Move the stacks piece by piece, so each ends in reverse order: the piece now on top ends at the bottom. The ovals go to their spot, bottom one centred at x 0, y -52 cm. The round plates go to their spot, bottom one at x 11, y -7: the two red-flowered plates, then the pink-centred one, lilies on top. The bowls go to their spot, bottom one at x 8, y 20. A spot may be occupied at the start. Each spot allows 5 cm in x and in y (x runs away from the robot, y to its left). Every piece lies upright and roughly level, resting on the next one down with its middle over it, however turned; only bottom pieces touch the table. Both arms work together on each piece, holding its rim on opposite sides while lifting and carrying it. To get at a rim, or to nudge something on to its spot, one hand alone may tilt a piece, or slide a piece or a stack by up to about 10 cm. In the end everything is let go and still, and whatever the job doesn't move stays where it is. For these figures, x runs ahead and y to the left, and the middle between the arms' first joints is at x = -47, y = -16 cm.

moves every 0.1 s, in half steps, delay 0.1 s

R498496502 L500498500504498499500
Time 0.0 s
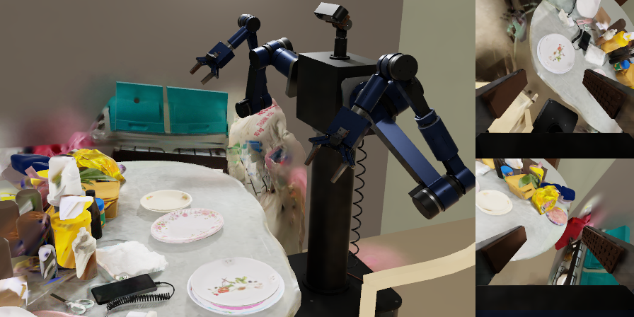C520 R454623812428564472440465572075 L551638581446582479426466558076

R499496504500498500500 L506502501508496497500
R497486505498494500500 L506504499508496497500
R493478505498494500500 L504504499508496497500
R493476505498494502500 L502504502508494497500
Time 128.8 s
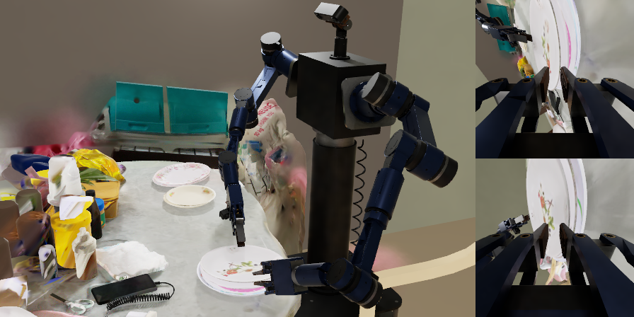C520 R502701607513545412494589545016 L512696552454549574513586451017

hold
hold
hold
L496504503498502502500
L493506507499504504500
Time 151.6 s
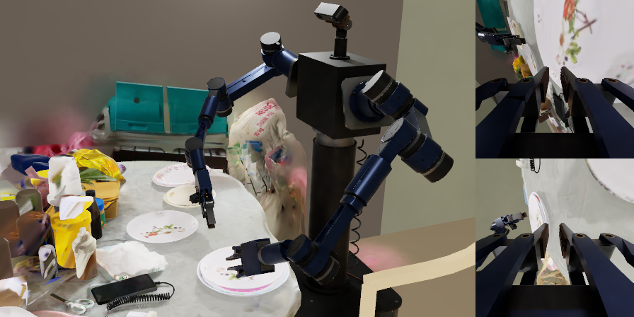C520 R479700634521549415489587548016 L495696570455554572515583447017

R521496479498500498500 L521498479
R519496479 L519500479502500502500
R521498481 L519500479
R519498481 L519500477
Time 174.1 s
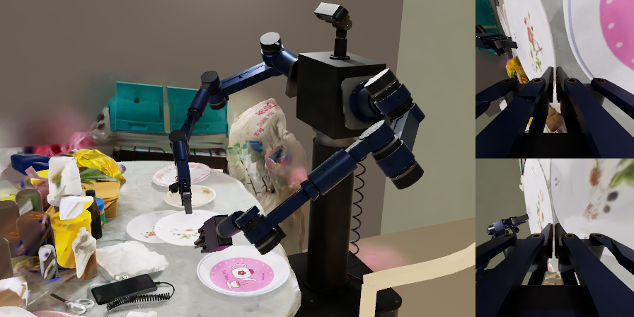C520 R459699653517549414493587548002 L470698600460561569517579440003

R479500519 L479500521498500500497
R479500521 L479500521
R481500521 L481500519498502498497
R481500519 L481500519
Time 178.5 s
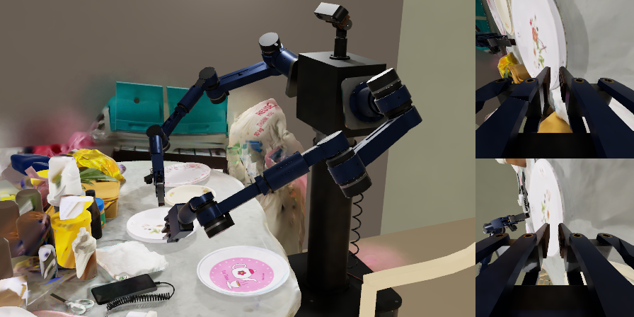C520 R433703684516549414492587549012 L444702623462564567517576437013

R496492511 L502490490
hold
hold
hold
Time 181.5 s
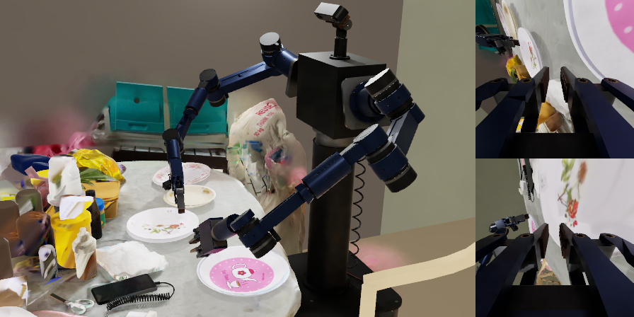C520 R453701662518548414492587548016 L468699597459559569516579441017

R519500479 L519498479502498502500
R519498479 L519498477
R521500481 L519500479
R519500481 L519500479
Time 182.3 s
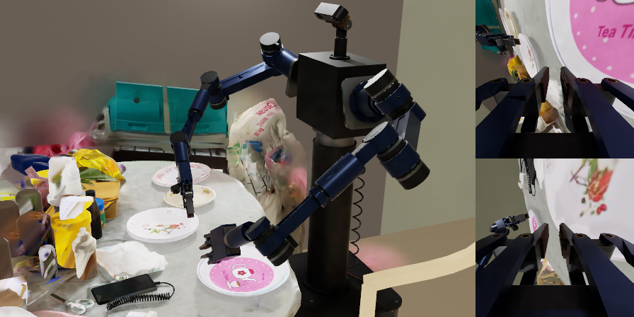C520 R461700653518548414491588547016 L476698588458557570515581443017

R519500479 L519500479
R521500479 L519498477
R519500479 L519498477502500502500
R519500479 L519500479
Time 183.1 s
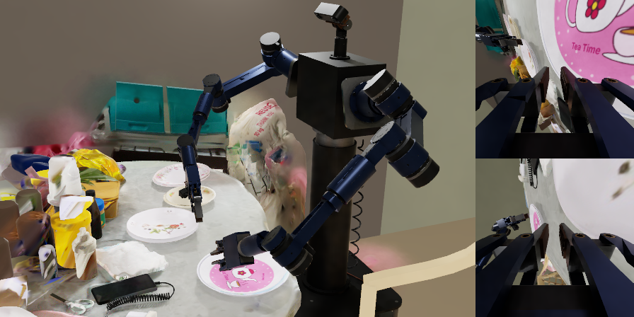C520 R469700645519548414491588547016 L484698580457556571515582445017

R521500479500498500500 L519500479
R521500479 L519498479
R519500479 L519498479500500502500
R519498479 L519500479
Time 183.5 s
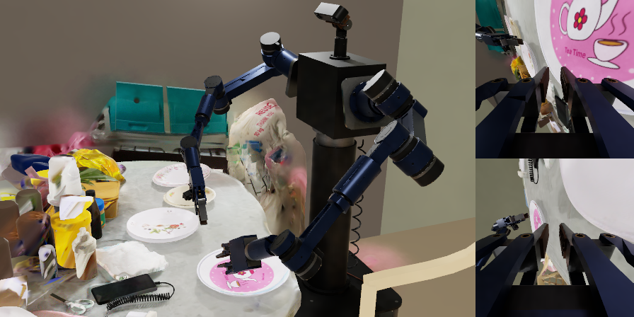C520 R473701641519548414491588547016 L488698576457555571515582445017

R519498479 L519500477
R519500479 L519500477502498500500
R519500479498498500500 L519500479
R521500479 L519500479502500502500
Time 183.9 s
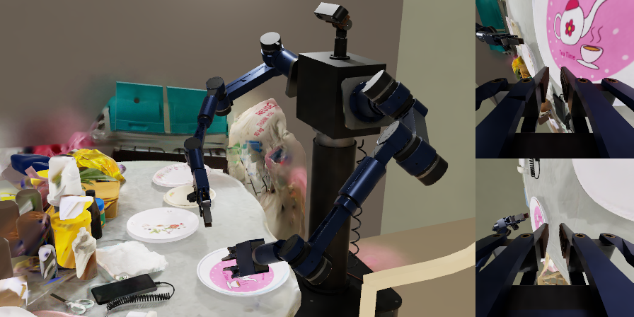C520 R476700637519548414491588547016 L492698572456554572515583446017

R521500479 L519500479
R521500481 L519500479
R519500479 L519500479
R519500479 L519500479502500502500
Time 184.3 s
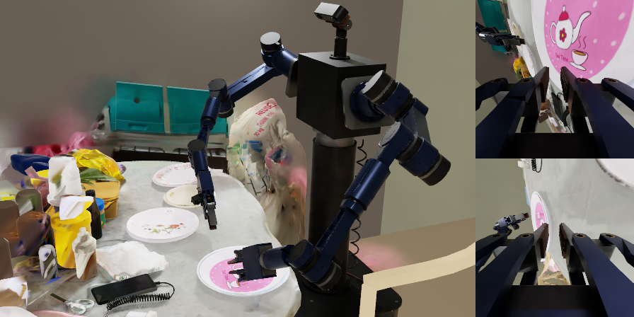C520 R480700632520547414491588546016 L496698567456553572514584447017

R521498479 L519500479
R519498479 L519500481
R519500479500498500500 L519500479
R519500481 L519500479502498500500
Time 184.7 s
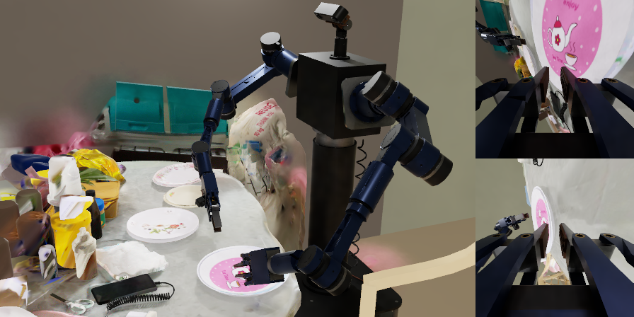C520 R484700628520547414490588546016 L500697563456552573514584448017

R521500479 L519500479
R521500479 L519500479502500502500
R521500479498498498500 L519500479
R517500481 L517502481
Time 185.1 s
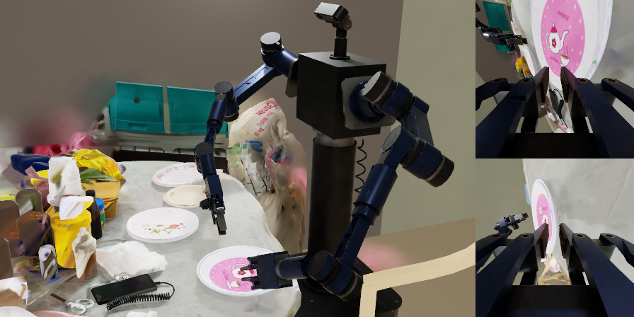C520 R488700624521547414490588546016 L504697558455551573513585449017

R518500483 L515500482
R516498483 L514500484502498502500
R514498486 L512500486
R514500486 L514502488
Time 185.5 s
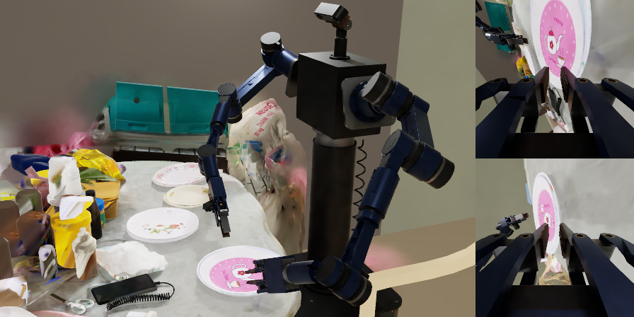C520 R491700620521546414490589545016 L508697554454550573513586450017

R510502486 L512500488
R510500488 L511500490
R511500490 L509500491
R509500491 L507500491
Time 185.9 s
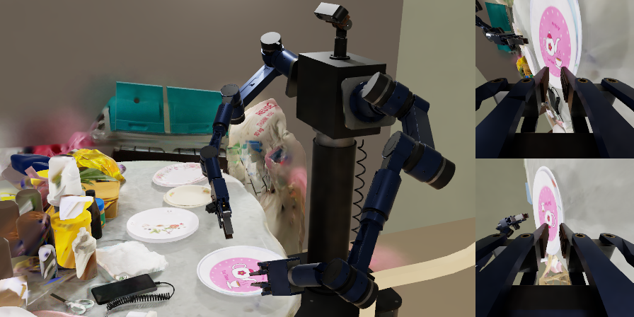C520 R493700618521546414490589545016 L510697552454550573513586450017

R507500491 L507500493
R505500493 L505500495
R505500493 L502504498
R505500493 L500506500
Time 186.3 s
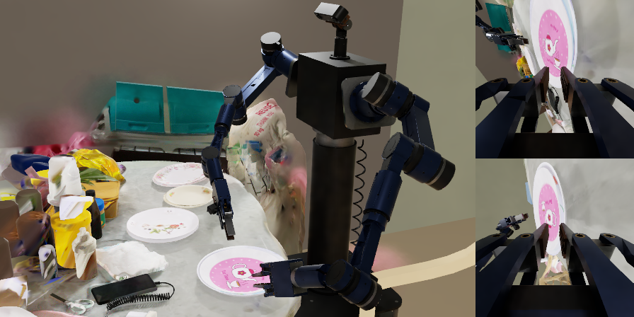C520 R494701616521546414490589545016 L511697551454550573513586450017

R503502493 L500506500
R501502494 L500504500
R503500493 L500504500
R503500493 L500504500
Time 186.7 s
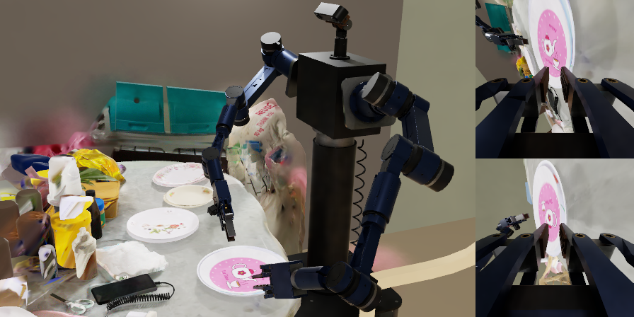C520 R495701615521546414490589545016 L511698551454550573513586450017

R501500496 L500504502
R501502496 L500504502
R501502496
R503500495 L500502500
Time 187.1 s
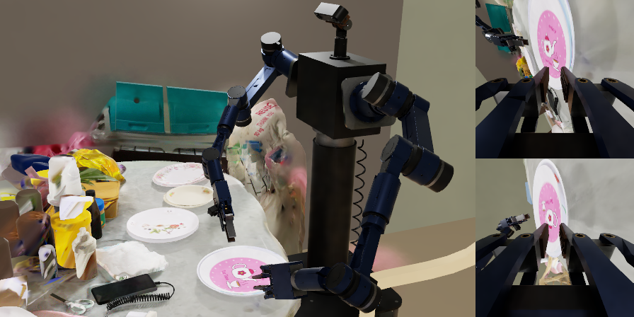C520 R495701614521546414490589545016 L512698551454550574513586450017

R503500495 L500504500
R503500493 L500504500
R503500493 L500504500
R503500495
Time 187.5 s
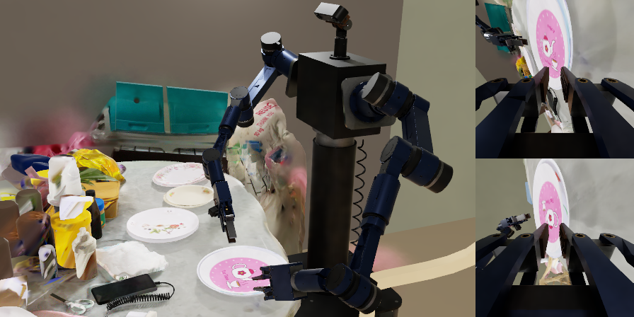C520 R495701613521546414490589545016 L511699551454550573513586450017

R501500496 L500504500
hold
hold
hold
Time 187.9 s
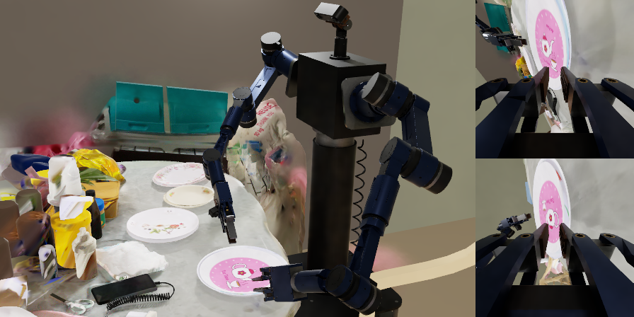C520 R495701612521546414490589545016 L511700551454550573513586450017

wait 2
R506502497500502502500
R511502494500504502500
R515502494500506500500
R513502494502508500500
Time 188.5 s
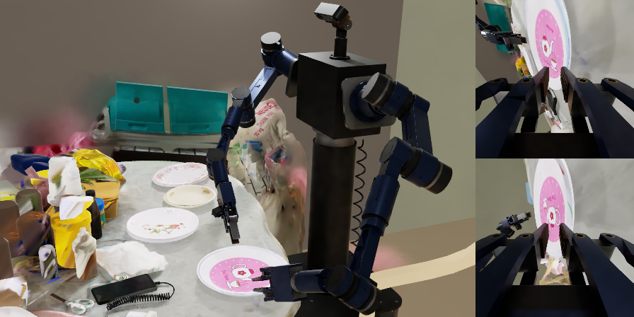C520 R498701611519546413491589545016 L511700551454550573513586450017

R517502493502506500500
R509502495
R509502495500504500500
R511502494500506500500
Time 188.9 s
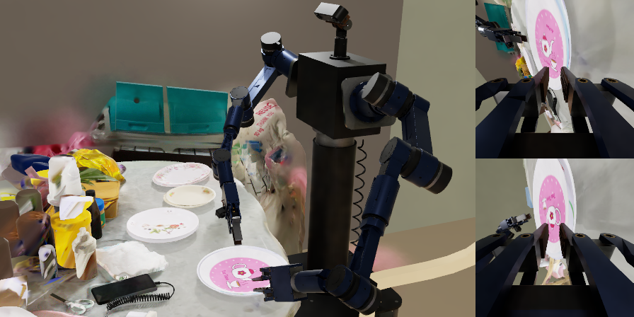C520 R499701610515547413492588547016 L511700551454550573513586450017

R512502496
R510502497500504500500
R510500497
R510502497500502500500
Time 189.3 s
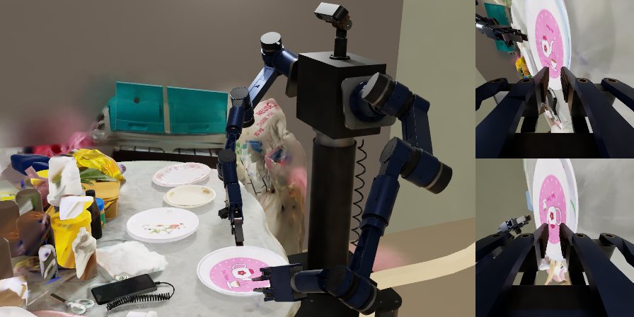C520 R501702609512547413494588547016 L511700551454550573513586450017

R503506495
R505506495
R503504495500502500500
R505504495
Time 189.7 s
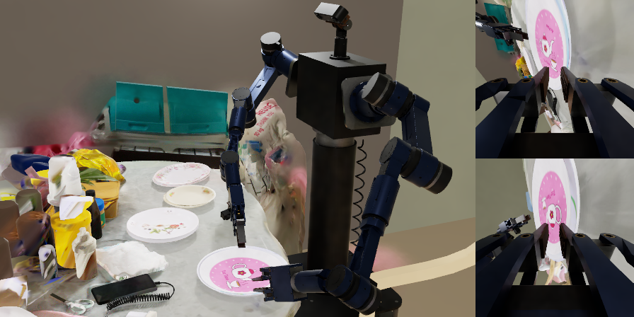C520 R502703608511547413494588547016 L511700551454550573513586450017

R504504497
R504502497
R504502497
R504502497
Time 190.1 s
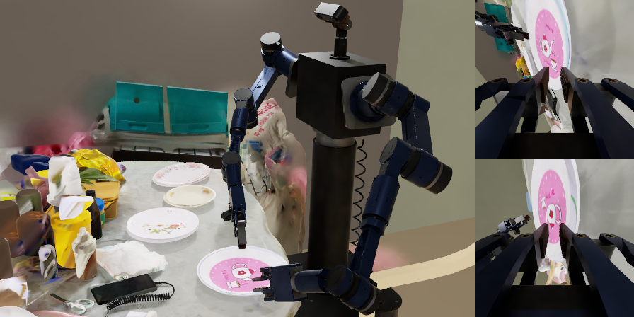C520 R503703607510547412494588547016 L511700551454550573513586450017

R502504498
R500504500
R500504500
R500504500
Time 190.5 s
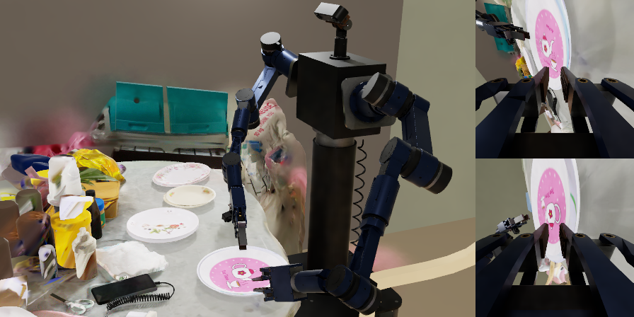C520 R503704607510547412494588547016 L511700551454550573513586450017

R502506500
R500506500
R500506500
hold
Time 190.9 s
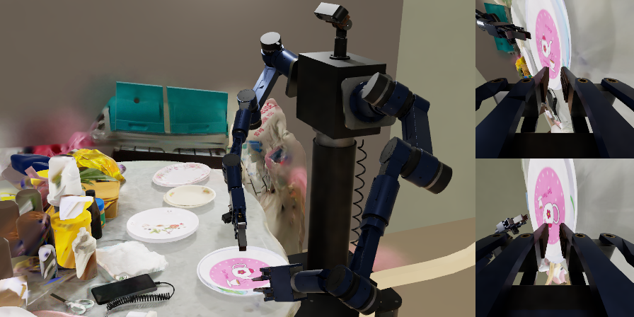C520 R503705607510547412494588547016 L511700551454550573513586450017

hold
hold
hold
R500502500
R502504500
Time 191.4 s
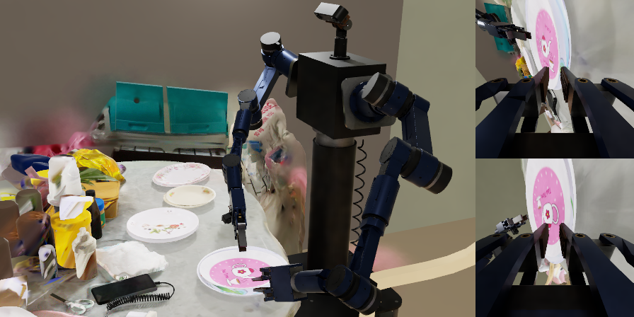C520 R503705607510547412494588547016 L511700551454550573513586450017

hold
hold
hold
hold
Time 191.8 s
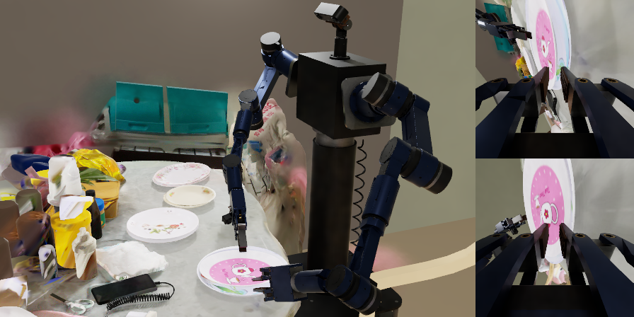C520 R503706607510547412494588547016 L511700551454550573513586450017

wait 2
L495504507500502502500
L490506514
L491508518498500502500
L491508518
L492508515
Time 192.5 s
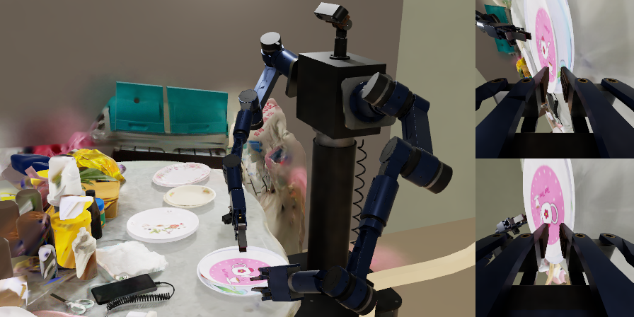C520 R503706607510547412494588547016 L510702554454549574512586450017

L490510516
L495506509500502500483
L498500502500502500483
L498500500500500500491
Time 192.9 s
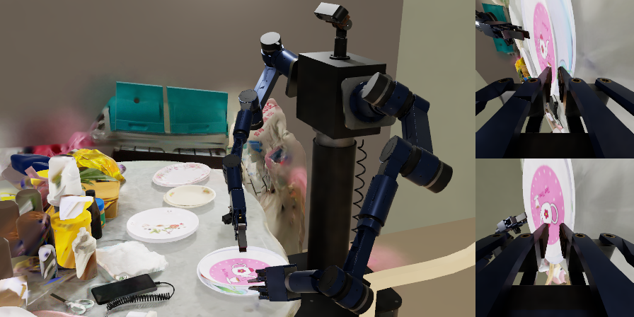C520 R503706607510547412494588547016 L509703556454550574511585449006

hold
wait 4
R500490502
R499480506
R488480512 L499498506
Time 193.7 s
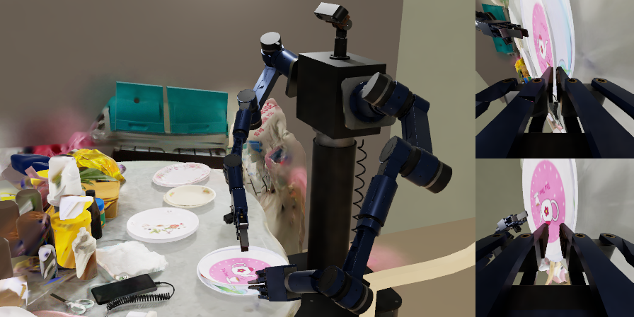C520 R504705608511547413495588547016 L509703556454550574511585449004

R484482517 L498496512
R483488521500498500500 L496492515
R481494523500496500500 L496492517
R479496523 L494492517
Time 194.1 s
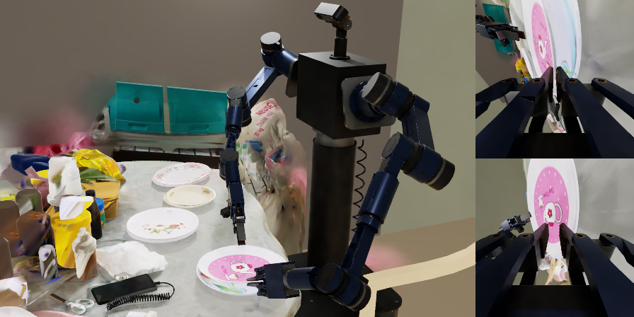C520 R502701611512547413495588547016 L508703559454550574512586450004

R481496521500496500500 L496492517
R486498514 L498496510
R488498512 L498496510
R490498514500498500500 L496496513
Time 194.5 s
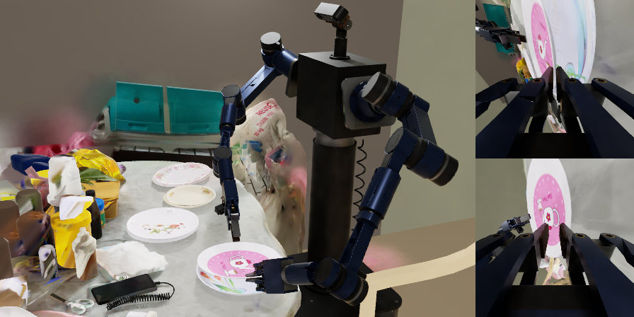C520 R499701615514547413493588547016 L507701562454550574512586450004

R488498514500496500500 L498496512
R488498514 L499498506
R490498514
R492500511500498500500
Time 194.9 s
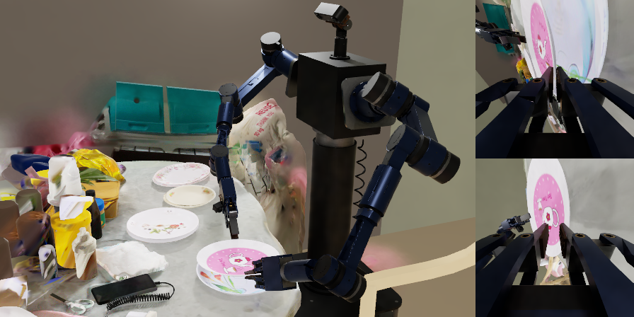C520 R497700618516547413492588546016 L507701564454550574512586450004

R491500509
R493498507
R495498507498498500500
R495500507
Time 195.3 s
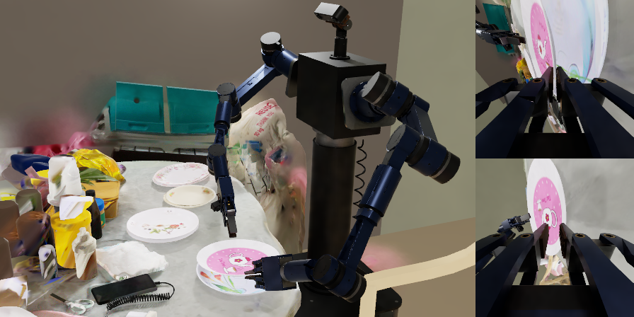C520 R495700619517546413491589546016 L507701564454550574511586450004

R493500507
R493500507500498500500
R495500505
R495500505
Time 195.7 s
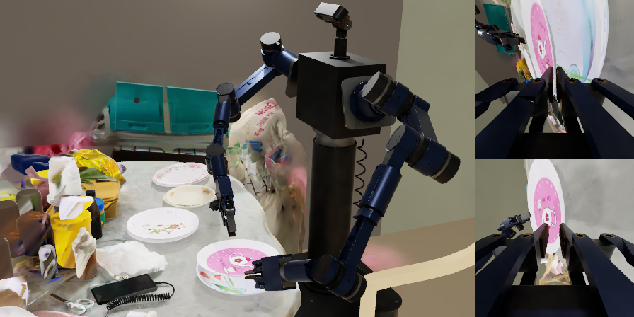C520 R495700621518546413491589545016 L507701564454550574511586450003

R497500505
R497500505
R496500503
R496502503500498500500
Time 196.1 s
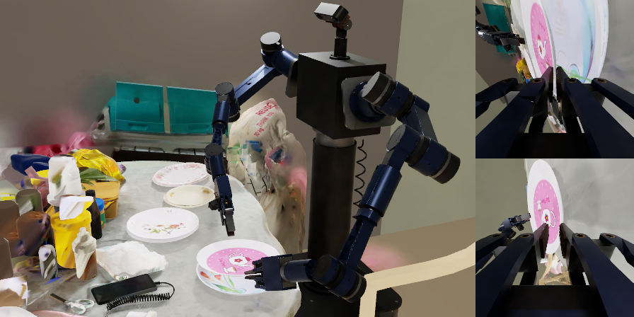C520 R494700622518546413491589545016 L507701564454550574511586450003

R498504502
R498504500
R498504500
R498504502
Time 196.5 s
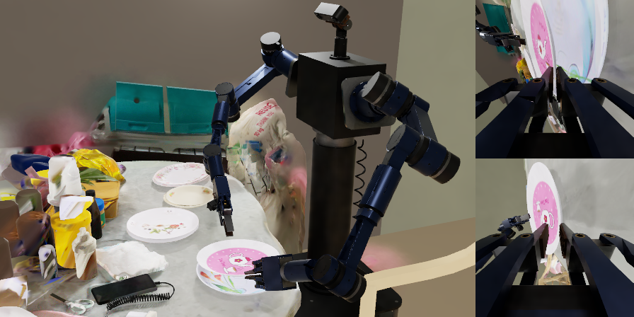C520 R493700622519546413490589545016 L507701564454550574511586450003

R498504502
R498504502
R498504502
hold
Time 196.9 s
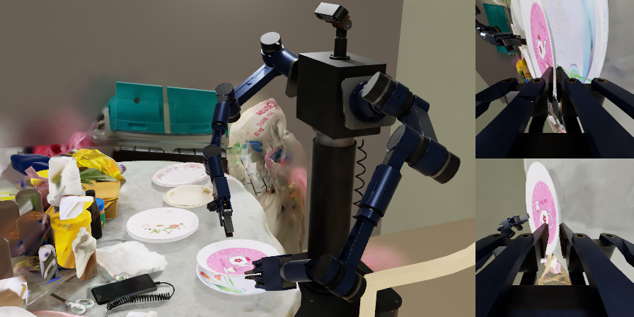C520 R493701622519546413490589545016 L507701564454550574511586450003

hold
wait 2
R502502498
R501504496
R501506494
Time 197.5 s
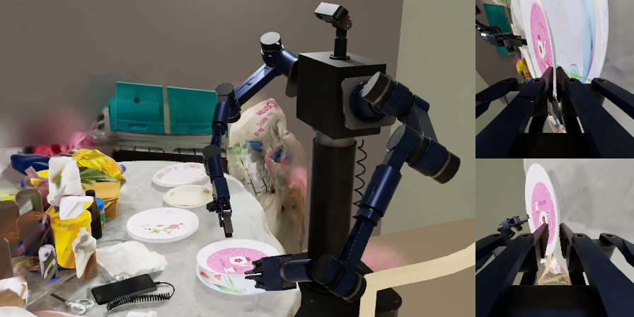C520 R493702622519546413490589545016 L507701564454550574511586450003

R501508492
R501508492
R503506493
R503506493500498502500
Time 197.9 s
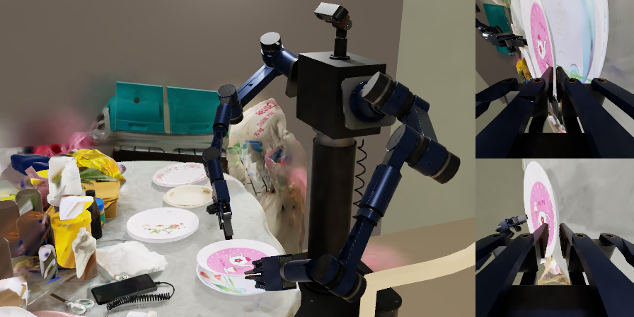C520 R493703621519546413490589545016 L507701564454550574511586450003

R501504494
R501504494
R501504494
R503504495
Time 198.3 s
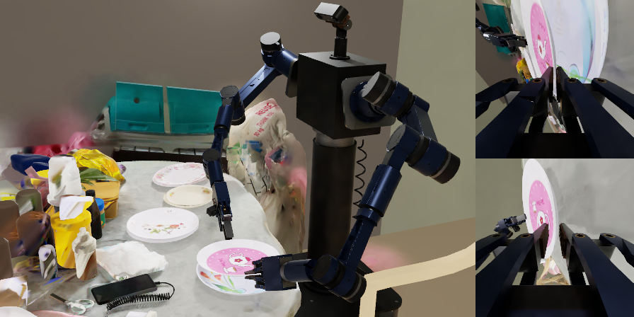C520 R493704620519547414489588545016 L507701564454550574511586450003

R501504496
R501502496
R501502496
R501502496
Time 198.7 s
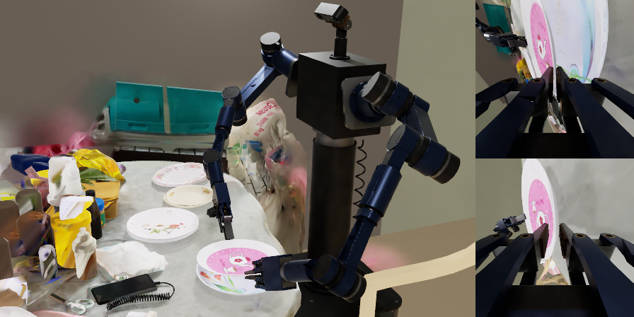C520 R493705619519547414489588545016 L507701564454550574511586450003

R501502496
R501502496
R501502496
R501502496
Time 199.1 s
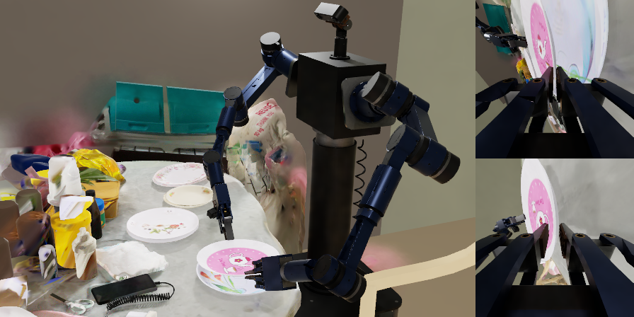C520 R493705618519547414489588545016 L507701564454550574511586449003

R501502496
R501502496
R501502496
hold
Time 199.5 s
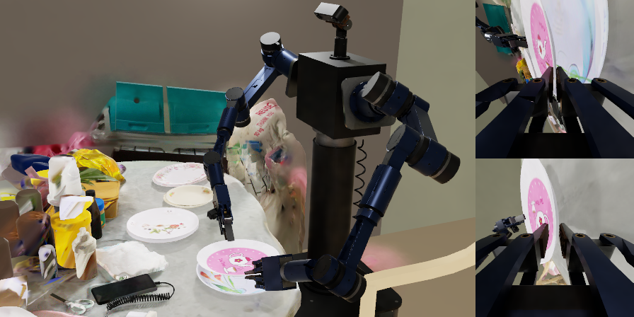C520 R493706617519547414489588545016 L507701564454550574511586449003

hold
R500500500500500500484
R500500500500500500484
R500500500500500500493
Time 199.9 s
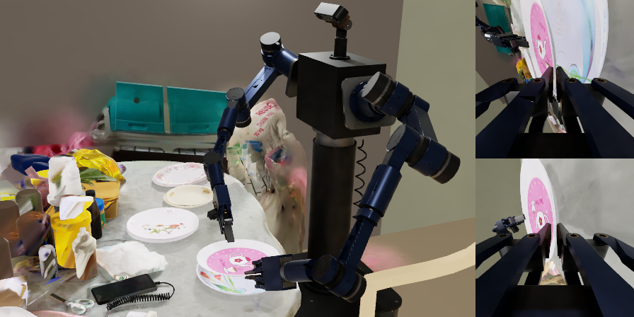C520 R493706617519547414490589545005 L507701564454550574511585449003

hold
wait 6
R498488502 L498488502
R499478504 L496478503
R496478503 L496478501
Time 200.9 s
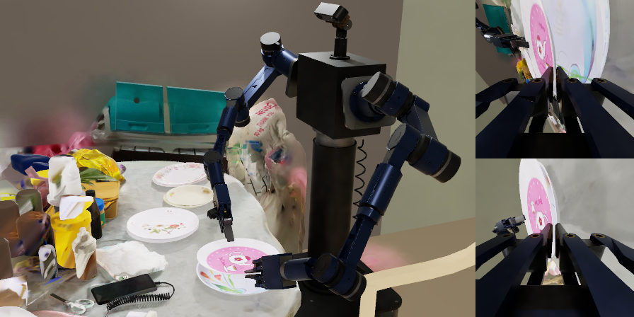C520 R493704617519547414490588545003 L506700564454550574511585449003

R491482509 L491486507
R484486517 L484492515
R482488517 L482492517500500498497
R482490517500502498497 L482496517
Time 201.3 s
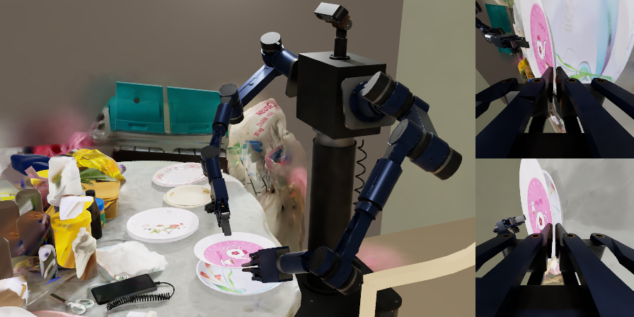C520 R491701619519547414490588545003 L504697567455550574511586450003

R481492519 L481500519502498498497
R481494521 L481502519
R479496521 L481502519
R479496521 L481502519500500498497
